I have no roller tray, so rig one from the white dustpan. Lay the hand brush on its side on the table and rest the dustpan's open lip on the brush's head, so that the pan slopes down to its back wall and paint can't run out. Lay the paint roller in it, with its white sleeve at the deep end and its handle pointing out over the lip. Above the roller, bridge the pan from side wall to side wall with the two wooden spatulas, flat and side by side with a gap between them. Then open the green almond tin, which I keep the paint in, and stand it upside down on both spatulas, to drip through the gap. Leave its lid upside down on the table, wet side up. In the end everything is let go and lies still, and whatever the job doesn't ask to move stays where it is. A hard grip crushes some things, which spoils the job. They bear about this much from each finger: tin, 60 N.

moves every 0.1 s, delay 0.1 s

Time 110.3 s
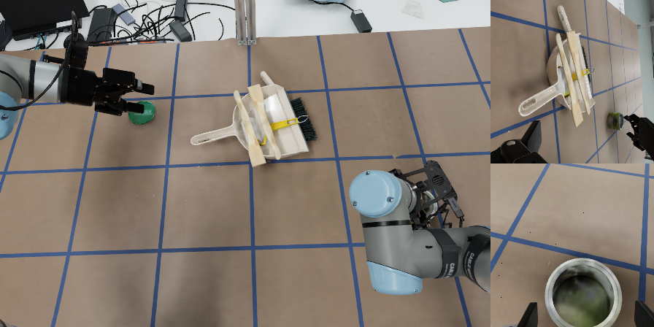C565 R594682310559578518529500404088 L443638356586550512550414505088

L526454465473488486500
L517471477482492491500
L510484486489496495500
L506492493494498498500
L504496496497499499500
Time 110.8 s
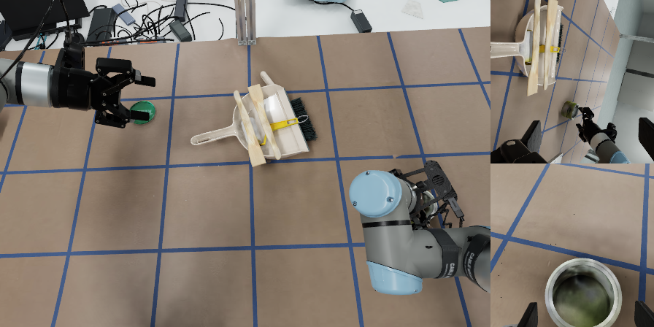C565 R594682310559578518529500404088 L449627347590543510538412530088

L502498498
L502499499
hold
hold
hold
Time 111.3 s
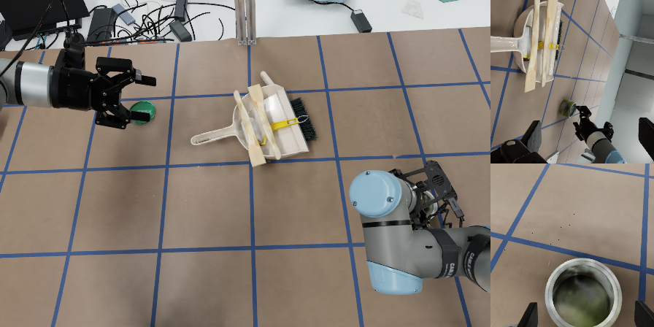C565 R594682310559578518529500404088 L450627347590542510538413531088

hold
R502505501
R503509501
R503510501
R504512501
R505513501
R505512501
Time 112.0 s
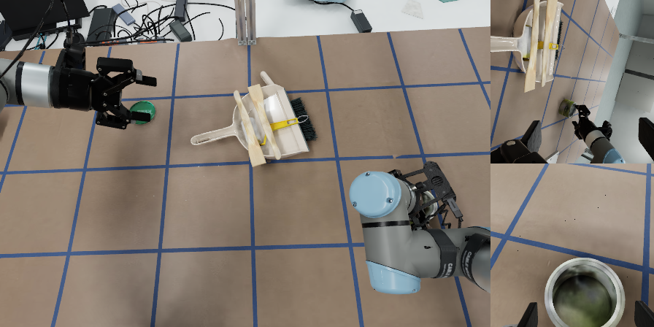C565 R594685310559578518529500404088 L450627347590542510538413531088

R506512501
R506511501
R506511501
R506510501
R506509501
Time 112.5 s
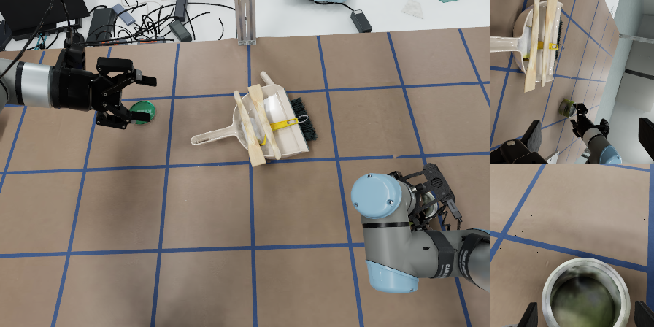C565 R596688311559578518529500404088 L450627347590542510538413530088

R505508501
R505507501
R504507501
R504506501
R504506500
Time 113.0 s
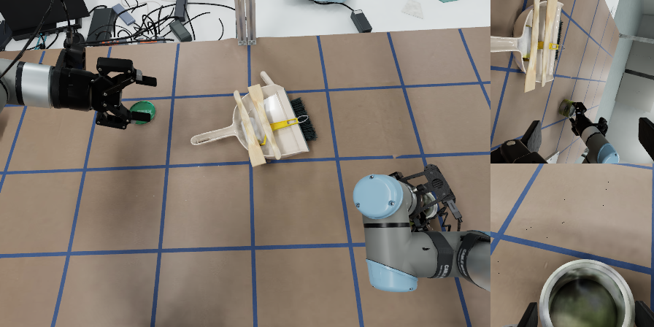C565 R598690311559578518529500404088 L450627347590542510538413531088

R503505500
R503504500
R503504500
R503504500
R503504500
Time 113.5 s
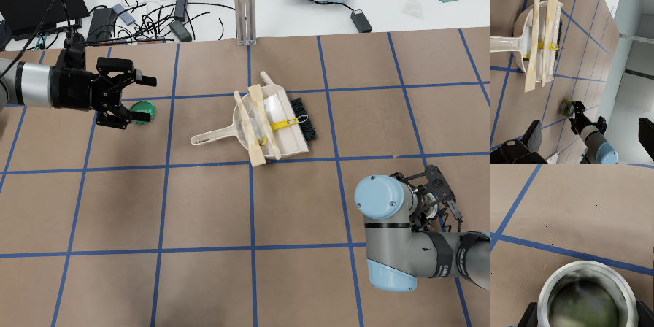C565 R599691311559578518529500404088 L450627347590542510538413531088

R503504500
R502504500
R502503500
R502503500
R503503501
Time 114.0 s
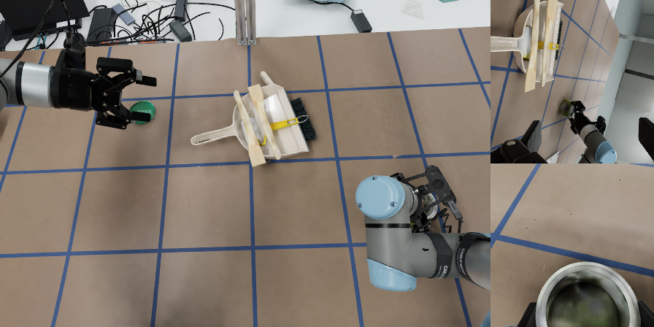C565 R599692311559578518529500404088 L450627347590542510538413531088

R503504501
R503504500
R502503500
R501502500
hold
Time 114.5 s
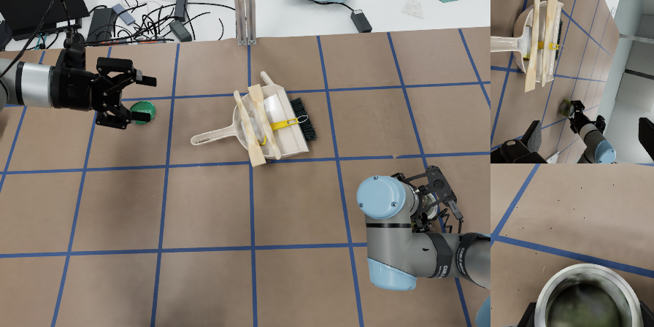C565 R600693312559578518529500404088 L450627347590542510538413531088

hold
hold
R500500500499500500460
R500500500499500500460
R500500500499500500460
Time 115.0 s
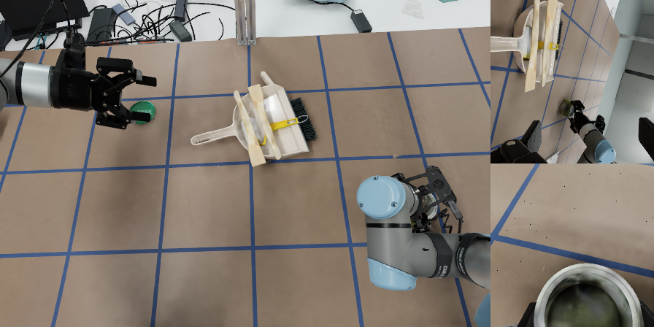C565 R600693312559579518529500404086 L450627347590542510538413531088

hold
R500495500500500500460
R500490500500500500460
R500486500501500500460
R500483500
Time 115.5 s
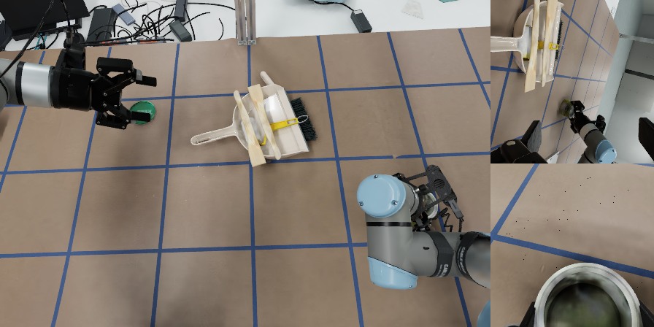C565 R600692311559579517529499404085 L450627347590542510538413531088

R500482500
R500482500
R500486501
R500490501
R500494501
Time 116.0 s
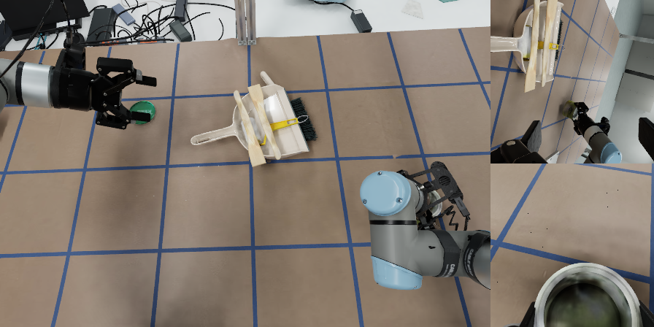C565 R600687311559579518529500404085 L450627347590542510538413531088

R500497500
hold
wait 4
R498499504501499501490
R491497514505499502490
R480493531511498503490
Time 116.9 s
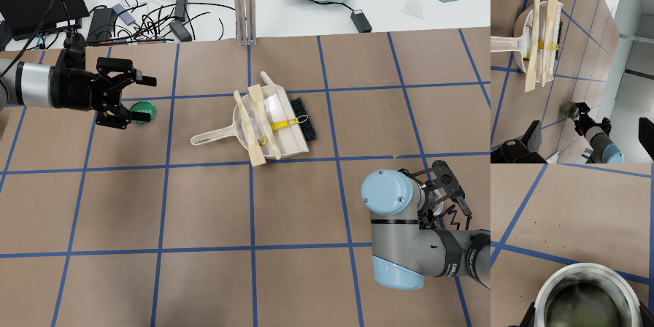C565 R600687312559579519530501404085 L450627347590542510538413531088

R465488551518496505490
R447482570525495508490
R428476585532493511490
R408468596538491515490
R423473576531492513490
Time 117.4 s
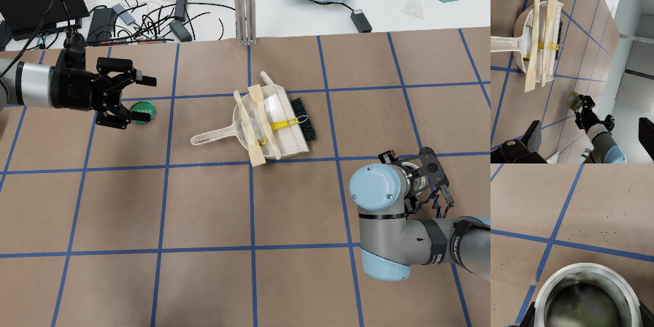C565 R586681331552576540533525409085 L450627347590542510538413531088

R408467577534490516490
R392461575536488520490
R411468559529490517490
R391460558533488521490
R374452552535486526490
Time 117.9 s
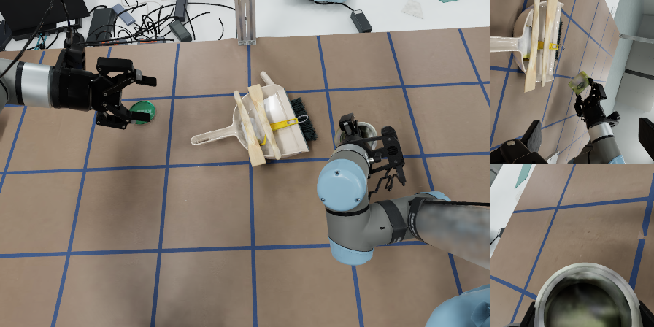C565 R554670354531562572534564431085 L450627347590542510538413531088

R396461539528488521490
R380453532531485526490
R369448520532483529490
R394458513525486524490
R383453502527483527490
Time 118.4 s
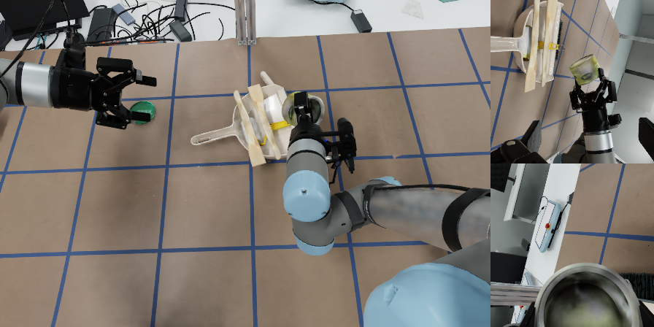C565 R519656364504540591521589460085 L450627347590542510538413531088

R379451490527482529490
R404461488521485524490
R399459478522483526490
R402460469521482526490
R403460462520481527490
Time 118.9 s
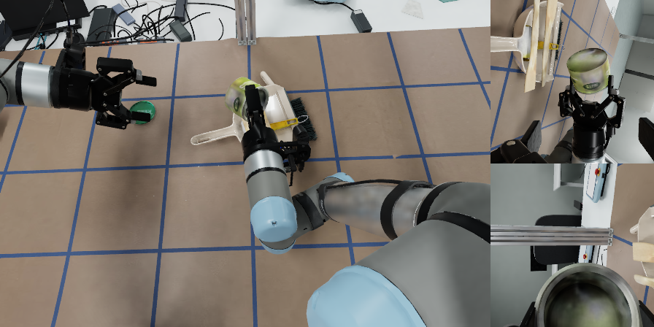C565 R487643359480515597500599485085 L450627347590542510538413531088

R411463458519482526490
R426469460515484522490
R446478467511488517490
R465486478507492511490
R480493487504495506490
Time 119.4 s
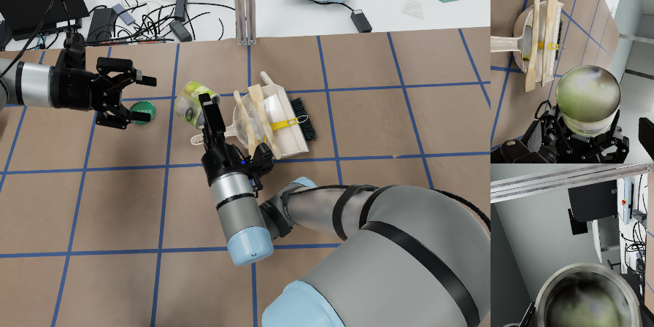C565 R467634349465495593480598498085 L450627347590542510538413531088

R489497493502498503490
R494499497
R497500498
R498501499
hold
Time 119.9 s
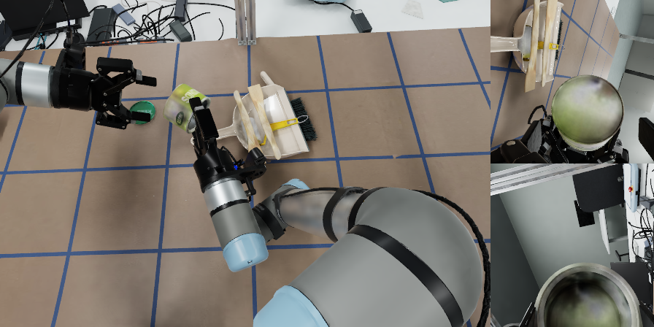C565 R465633347464493593478598499085 L450627347590542510538413531088

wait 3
L504502500
L509504501
L513506501
L516507501
L514507501
L514507501
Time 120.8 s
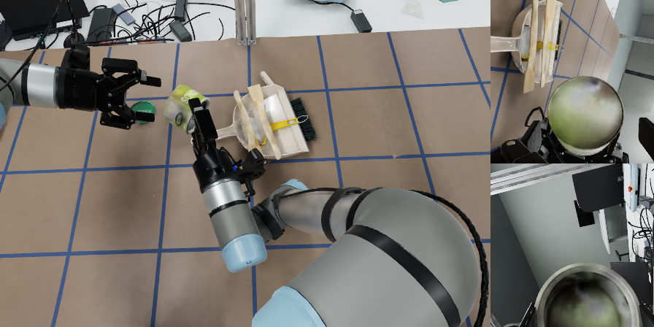C565 R465633347464493593478598499085 L453628347590542511538413530088

L513507501
L512506501
L512506501
L512506501
L511506501
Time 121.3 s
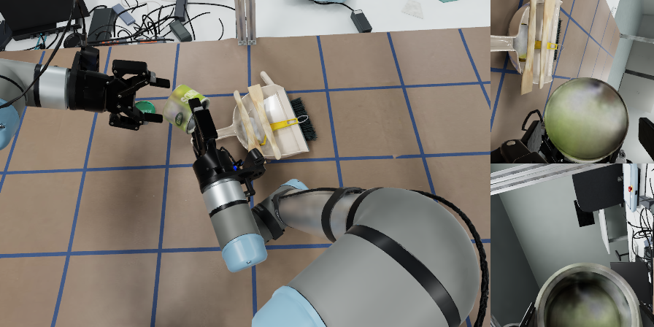C565 R465633347464493593478598499085 L457629348590542511538413530088

L510506501
L509505501
L509505501
L508505501
L507504500
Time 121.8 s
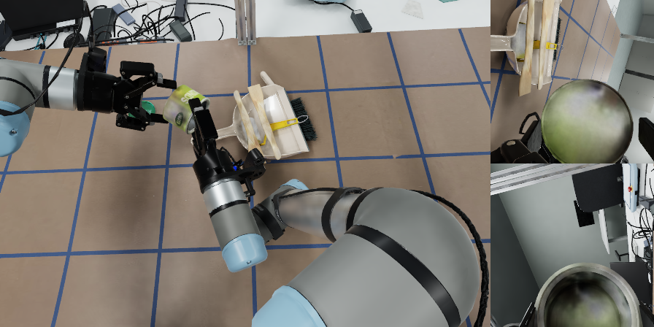C565 R465633347464493593478598499085 L459631348590542511538413530088

L507504500
L506504500
L505503500
L505503500
L505503500
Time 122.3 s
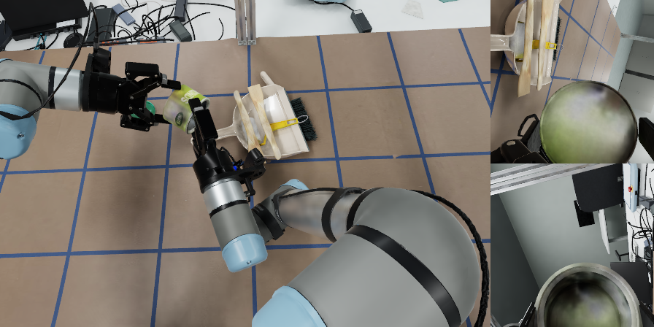C565 R465633347464493593478598499085 L461631348590542511538413530088

L505503500
L504503500
L504503500
L504503500
L504503500
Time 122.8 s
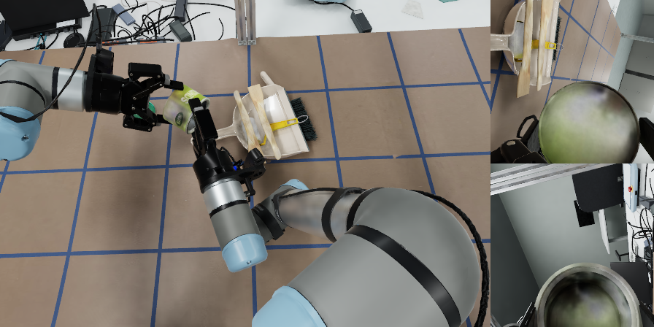C565 R465633347464493593478598499085 L462632348590542511538413530088

L505503500
L505503501
L505503501
L504502500
L502502500
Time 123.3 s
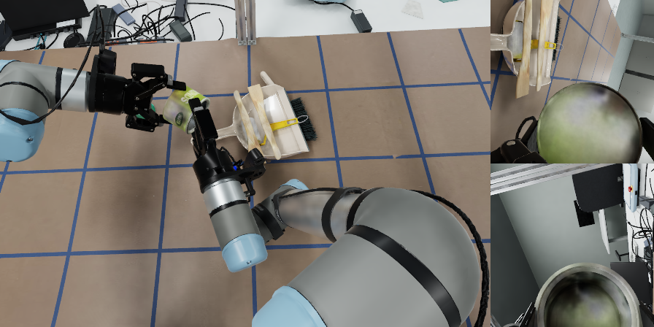C565 R465633347464493593478598499085 L463632349590542511538413530088

L502502500
hold
hold
hold
L500500500500500500460
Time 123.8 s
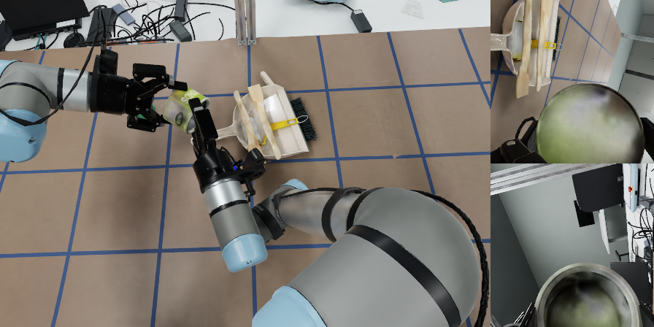C565 R465633347464493593478598499085 L463633349590542510538413531088

L500500500500500500460
L500499500500500500460
hold
L500499500500500500460
L500499500500500500460
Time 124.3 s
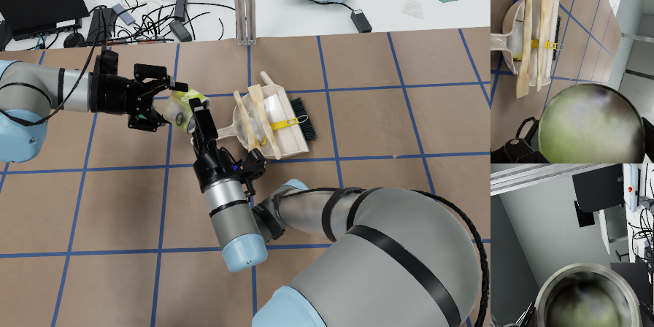C565 R465633347464493593478598499085 L463633349590542510538413531084

L500499500500500500460
hold
R500500500500499500514
hold
R501500497 L499499500
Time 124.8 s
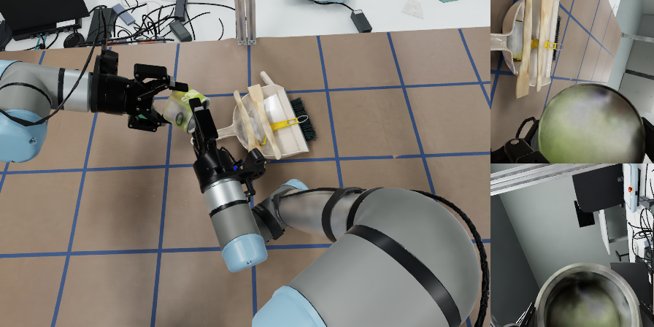C565 R465633347464493593478598499085 L463633349590542510538413531084

R502500494 L498499499
R503501492 L498499499
R504501491 L497498500
R503501491 L496498500
R503501491 L495497500
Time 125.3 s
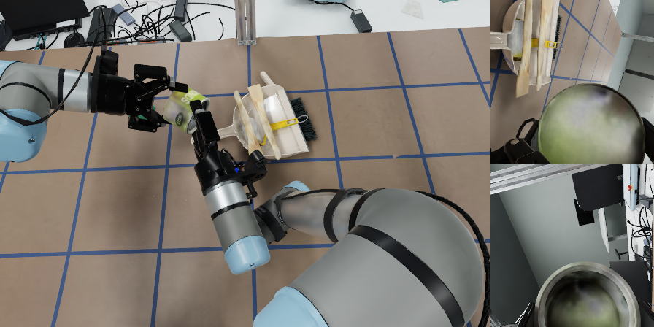C565 R466633345463493593478598499088 L463633348590542510537413531084

R503500492 L495497500
R503500493 L494497500
R503500493 L495497500
R503500494 L495497500
R503500495 L495498500
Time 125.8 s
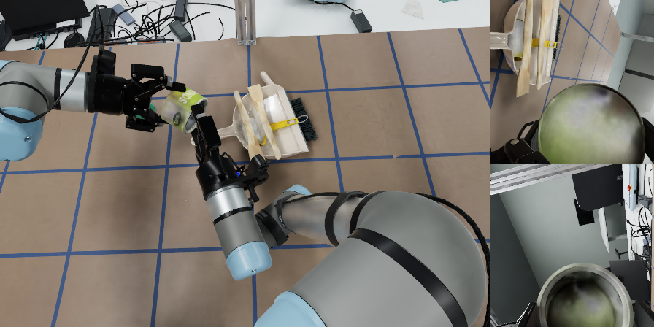C565 R467634343463493593478598499088 L462632348590542510537413531084

R503500495 L495498500
R502500495 L495498500
R502500495 L495498500
R502500495 L495497500
R502500496 L495497500
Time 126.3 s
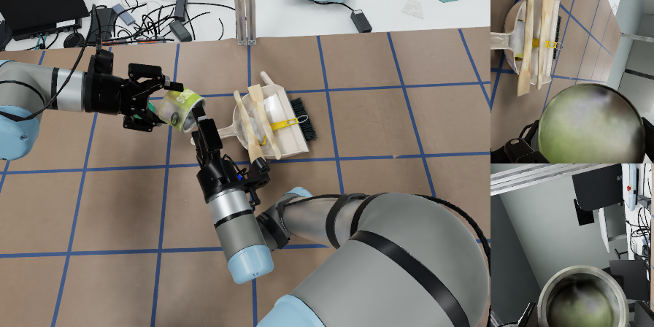C565 R467634342463493593478598499088 L461632348590542510537413531084

R502501496 L495497501
R502501496 L495497501
R502500496 L495498500
R502500496 L495498500
R502500496 L495498500
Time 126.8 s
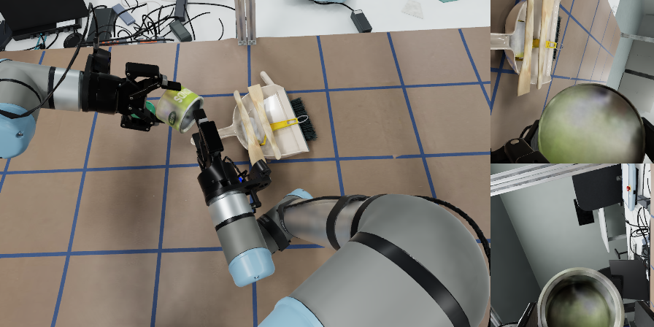C565 R468634341463493593478598499088 L460631348590542510537413531084

R502500496 L495498500
R502500497 L496498500
R502500497 L497498500
R501500498 L498499500
L498499500
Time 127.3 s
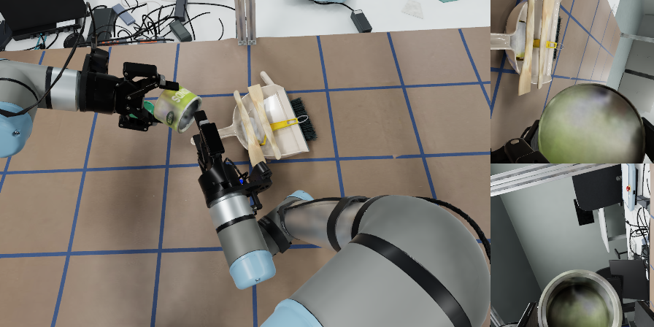C565 R468634340463493593478598499088 L459631348590542510537413531084

hold
hold
R509499508500502500500
R534497529500508500500
R571495558500515500500
R615492587500523500500
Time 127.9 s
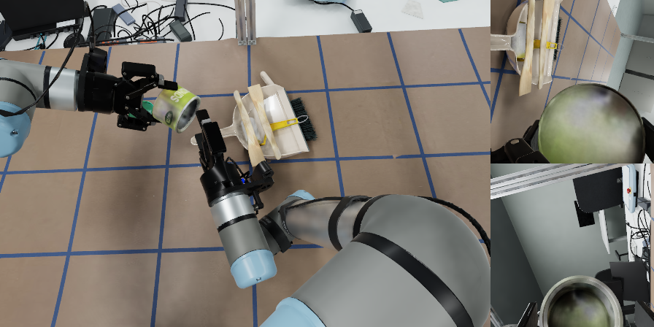C565 R475633346468493595478598500088 L459631348590542510538413531084

R602494576500520499500
R633492586500525499500
R602494562500519499500
R634492569500524499500
R604494550500519500500
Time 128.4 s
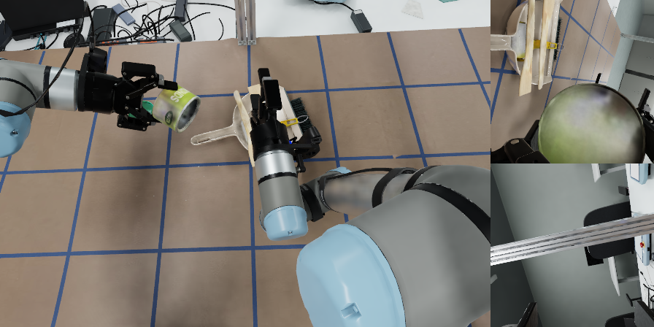C565 R510631369491493599480598505088 L459631348590542510538413531084

R632492554500523500500
R602494539500518500500
R622492539499521500500
R623492534499521500500
R598494525499516500500
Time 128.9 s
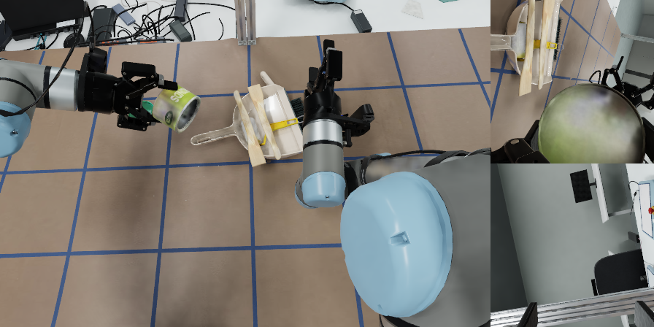C565 R541629382510493599481598509088 L459631348590542510538413531084

R581495518500513500500
R552497511500508500500
R531499506500505500500
R517500503
R509500502
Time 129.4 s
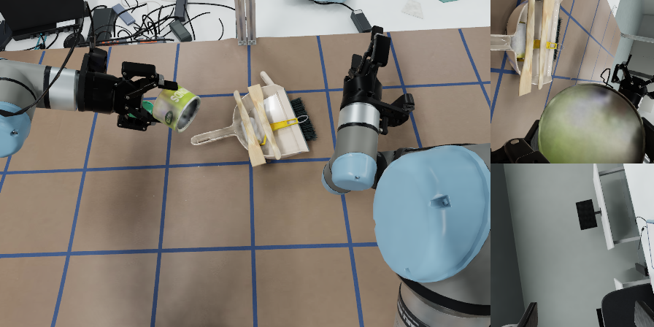C565 R560627386521493598482598511088 L459631348590542510538413531084

R505500501
R503500501
hold
hold
hold
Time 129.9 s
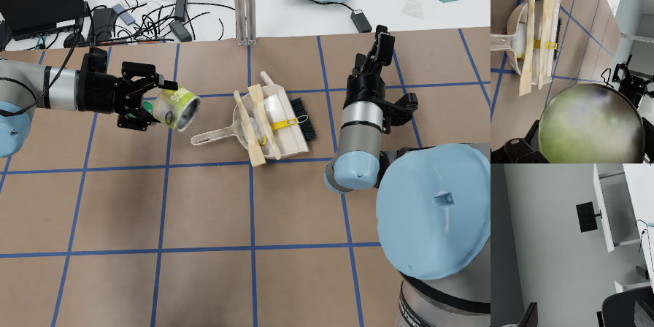C565 R562627386522493597483598511088 L459631348590542510538413531084

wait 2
L502502501502502501490
L507509504507505504490
L514519507516511508490
L523531512526518514490
L532542518536525519490
L541551523544532523490
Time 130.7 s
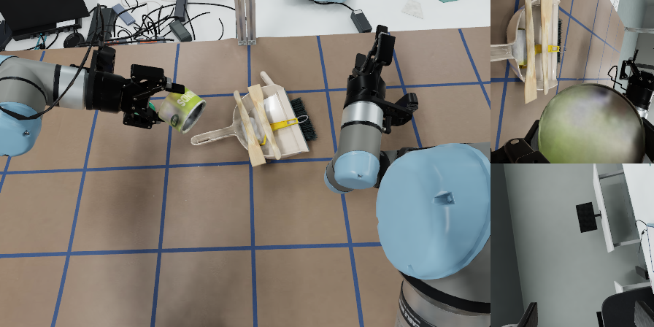C565 R562627387522493597482598511088 L464637350586550507549413508084

L549558529551537525490
L556561533556540527490
L562561536559542527490
L566558538560542527490
L567552537559540525490
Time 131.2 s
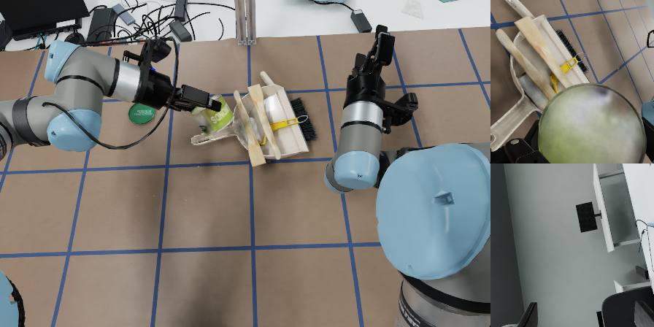C565 R562627387521493597482598511088 L479654359574567507560439448084

L566545534555537523490
L561537529549533520490
L553528523541527516490
L540519517530520512490
L526511511520512508490
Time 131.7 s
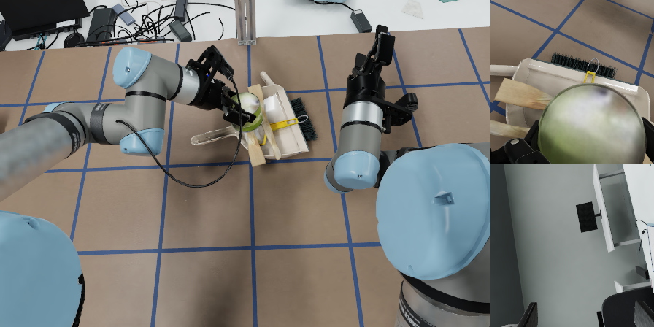C565 R562627387521493597482598511088 L498666368563575521541492409084

L515506506511507505490
L508503503506503502490
L504501502503502501490
L502501501
hold
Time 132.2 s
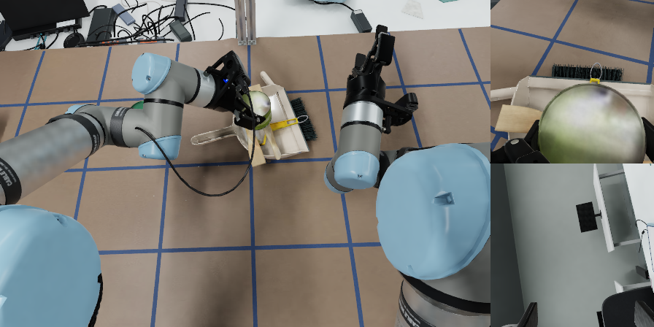C565 R562627387521493597482598511088 L501667369562575524537499407084

hold
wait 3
L499507500
L500521500
L500528500
L500526500
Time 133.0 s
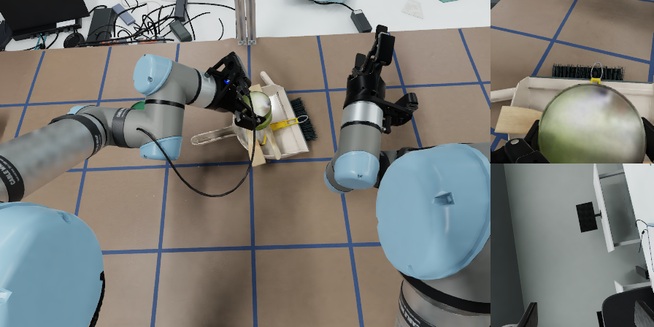C565 R562627387521493597482598511088 L501671370562575524536500407084

L499519499
L499511499
L499506499
L499503499
L499502499
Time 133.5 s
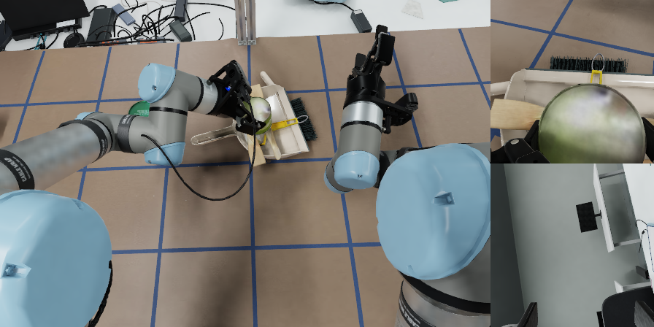C565 R562627387521493597482598511088 L501674370562575524536500407084

hold
hold
hold
L500500500500500500514
hold
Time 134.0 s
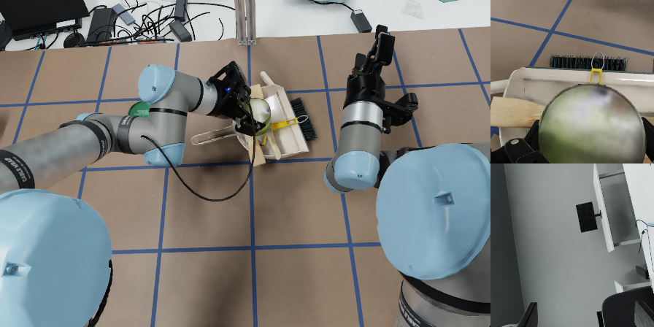C565 R562627387521493597482598511088 L501675369562575524536500407084

L501494501
L501490501
L501485501
L501480501
L501478500
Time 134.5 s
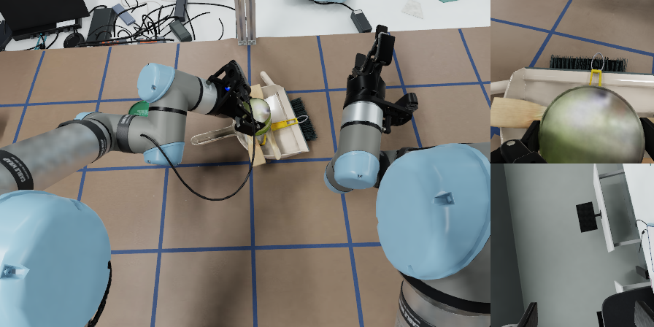C565 R562627387521493597482598511088 L501672369562575524536500407088

L501478500
L501478500
L501478500
L501477500
L501477500
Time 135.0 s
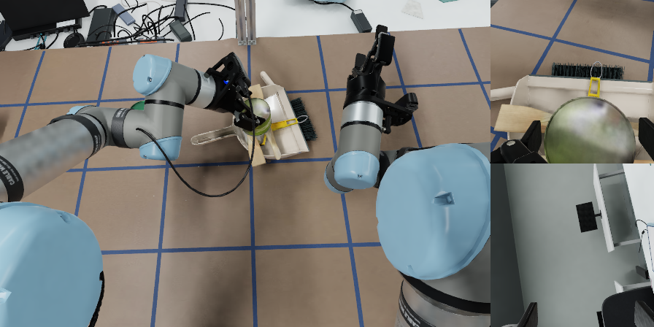C565 R562627387521493597482598511088 L500667369562575524536500407088

L501482500
L501487500
L501491500
L501494500
L501496500
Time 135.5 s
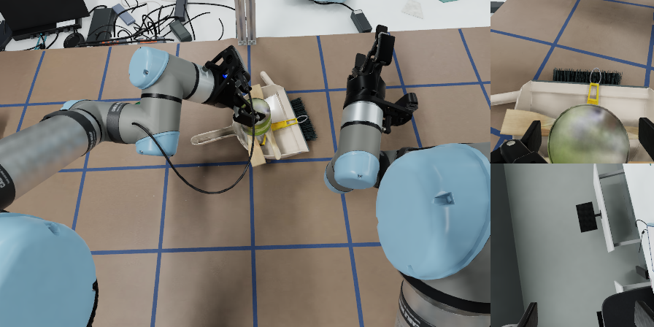C565 R562627387521493597482598511088 L500663369562575524536500407088

L501498500
hold
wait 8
L485497509500497500500
L446486530500491500500
L393471554500482500500
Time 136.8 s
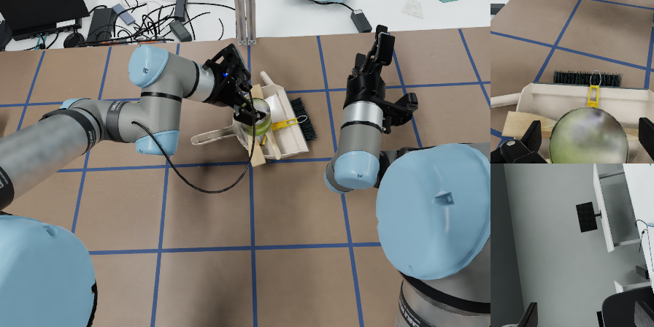C565 R562627387521493597482598511088 L496662372561575526539500408088

L400471550500483500500
L358458560500477500500
L389466543500482500500
L360458545500478501500
L392467531501483501500
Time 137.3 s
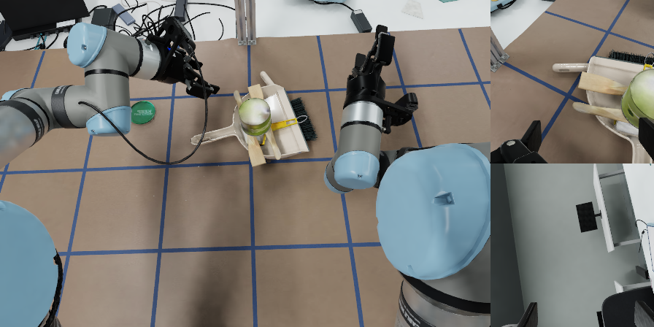C565 R562627387521493597482598511088 L460652387554575537557500418088

L378463529501481501500
L393468521501484501500
L419475514501488500500
L446482508500492500500
L470489504500496500500
